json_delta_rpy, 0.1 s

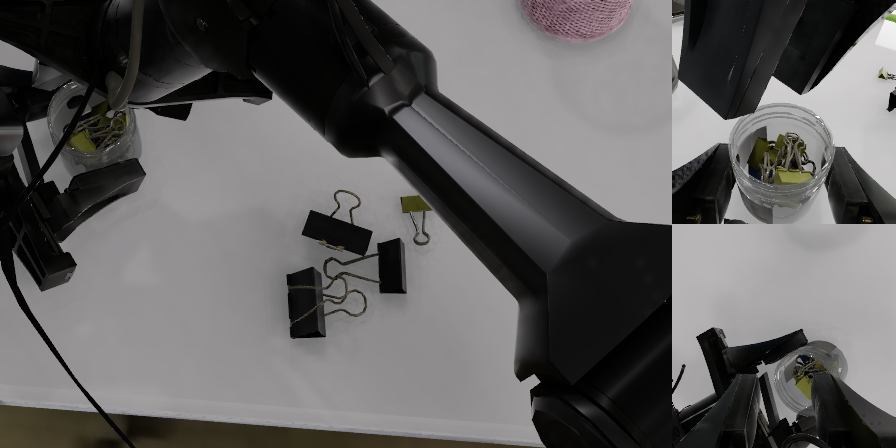R 362 122 93, 17 44 -88, 3 -90 -44, 30. L 353 126 28, 50 -76 -41, -83 -56 2, 49. Camera 10 1 853, 34 -3 -94, 5 -100 5

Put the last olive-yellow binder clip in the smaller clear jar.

{"right": {"position": {"x": -2.3, "y": -13.1, "z": 1.6}, "rotation": {"roll": -0.8, "pitch": 0.4, "yaw": 0.0}, "grip": 0.35}, "left": {"grip": 0.49}}
